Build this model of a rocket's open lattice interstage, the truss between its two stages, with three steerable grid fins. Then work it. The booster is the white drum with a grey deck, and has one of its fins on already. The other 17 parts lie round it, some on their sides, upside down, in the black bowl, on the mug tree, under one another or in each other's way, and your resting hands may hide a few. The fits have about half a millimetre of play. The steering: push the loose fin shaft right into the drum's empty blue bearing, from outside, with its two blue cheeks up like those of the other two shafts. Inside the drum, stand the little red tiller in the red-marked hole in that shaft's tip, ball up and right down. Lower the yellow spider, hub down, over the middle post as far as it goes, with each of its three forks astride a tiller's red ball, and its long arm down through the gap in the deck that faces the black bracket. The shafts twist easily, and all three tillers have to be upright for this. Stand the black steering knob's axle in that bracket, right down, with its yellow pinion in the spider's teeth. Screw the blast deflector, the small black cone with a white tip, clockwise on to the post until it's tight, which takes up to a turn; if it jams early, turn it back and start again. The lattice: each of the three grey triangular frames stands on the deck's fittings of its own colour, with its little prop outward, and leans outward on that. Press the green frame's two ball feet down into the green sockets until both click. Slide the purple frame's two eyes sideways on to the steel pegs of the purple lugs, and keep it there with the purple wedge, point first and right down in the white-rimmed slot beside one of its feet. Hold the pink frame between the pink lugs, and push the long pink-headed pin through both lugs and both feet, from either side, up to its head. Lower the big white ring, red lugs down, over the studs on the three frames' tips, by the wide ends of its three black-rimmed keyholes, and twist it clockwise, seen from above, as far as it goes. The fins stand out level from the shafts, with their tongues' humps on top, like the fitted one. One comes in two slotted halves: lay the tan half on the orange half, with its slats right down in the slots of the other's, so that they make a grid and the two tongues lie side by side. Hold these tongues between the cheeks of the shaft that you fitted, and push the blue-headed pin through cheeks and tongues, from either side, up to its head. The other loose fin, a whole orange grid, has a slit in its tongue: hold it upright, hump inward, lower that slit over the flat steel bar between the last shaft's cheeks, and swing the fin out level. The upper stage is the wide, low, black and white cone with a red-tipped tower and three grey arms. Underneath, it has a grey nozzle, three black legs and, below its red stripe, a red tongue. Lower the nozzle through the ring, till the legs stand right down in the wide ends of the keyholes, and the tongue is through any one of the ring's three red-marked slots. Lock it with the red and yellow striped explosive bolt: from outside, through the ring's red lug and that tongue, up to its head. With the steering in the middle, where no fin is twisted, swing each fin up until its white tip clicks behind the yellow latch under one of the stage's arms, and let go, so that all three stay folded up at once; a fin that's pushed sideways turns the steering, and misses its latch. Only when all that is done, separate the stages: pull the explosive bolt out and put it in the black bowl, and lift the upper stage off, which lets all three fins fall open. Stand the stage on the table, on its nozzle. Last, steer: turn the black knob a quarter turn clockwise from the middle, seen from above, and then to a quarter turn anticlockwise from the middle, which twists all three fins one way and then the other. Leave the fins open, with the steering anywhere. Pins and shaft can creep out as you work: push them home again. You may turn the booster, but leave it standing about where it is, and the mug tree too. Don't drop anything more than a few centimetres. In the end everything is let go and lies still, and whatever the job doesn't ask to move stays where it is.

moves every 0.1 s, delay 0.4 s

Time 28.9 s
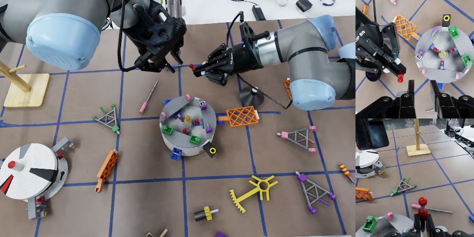C565 R509634357416554510515505599011 L496612345537593506433530432025

R496495495
R498496497
R499497498
R499498499
hold
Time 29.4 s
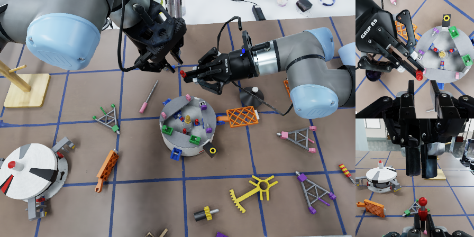C565 R502626347407538502500494600011 L496612345537593506433530432025

hold
hold
hold
L503506500
L506512500500500501500
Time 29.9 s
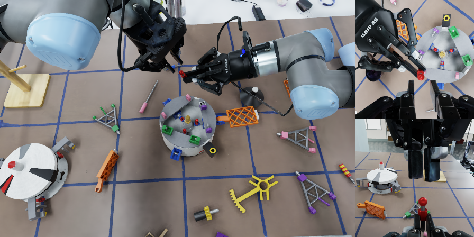C565 R501625346407537502499493600011 L496612345537593506433530432025

L508518500
L510523500500500502500
L509524500
L509523500
L508522500
L507520500
L505515500
L504510500
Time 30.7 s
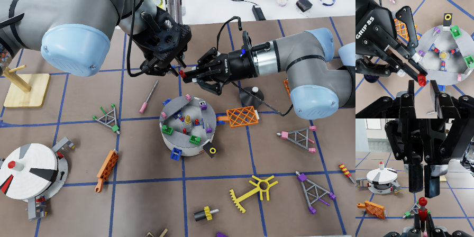C565 R501625346407537502499493600011 L499616345536593506433530432025

L502506500500499500475
L501504500500499500475
L501503500500500500475
hold
L500501499500500500488
